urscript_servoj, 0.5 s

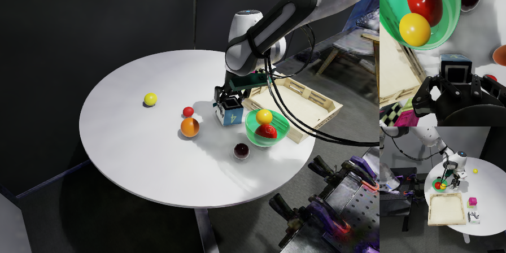R joints -5 39 2 -107 0 144 20, 631 -28 57, -2 3 -100, 37 93 2, 72. Camera 215 512 603, 55 -45 -70, -62 -78 1
servoj([-0.0860, 0.6789, 0.0374, -1.8596, 0.0034, 2.5145, 0.3471])
rq_move(47)

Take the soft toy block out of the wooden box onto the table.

servoj([-0.0795, 0.6822, 0.0301, -1.8606, -0.0195, 2.5458, 0.3755])
rq_move(165)
